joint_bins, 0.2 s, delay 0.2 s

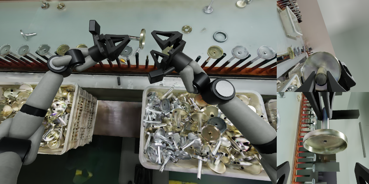R joints -20 50 -33 -122 -40 -7 -4, 566 -22 319, 67 74 -4, 7 -1 100, 83. L joints -24 41 -20 -93 114 46 -28, 586 75 320, 40 -90 17, -31 4 95, 13. Torso joints 706. Base. Camera 290 -9 651, 30 8 -95, 7 -100 -7

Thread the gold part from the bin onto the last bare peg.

127 122 126 131 128 128 127 237 128 128 128 128 128 128 128 0 128 128 128 128
